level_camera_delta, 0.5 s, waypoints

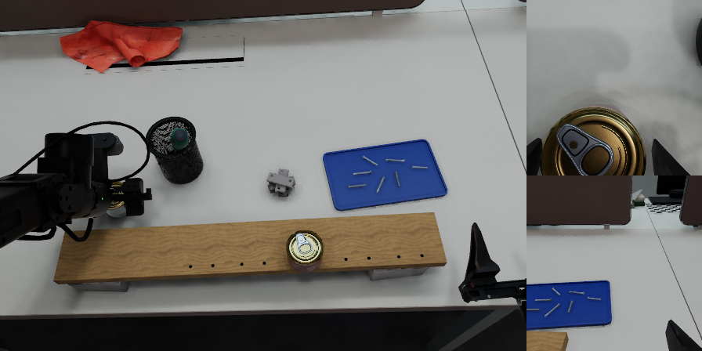R 282 535 238, -8 7 99, 100 3 8, 88. L -305 664 374, -1 88 48, 100 0 2, 66. Camera 691, -6 85 53, 100 7 0

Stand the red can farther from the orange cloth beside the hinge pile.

R444507499478495495481 L491449487500501500501
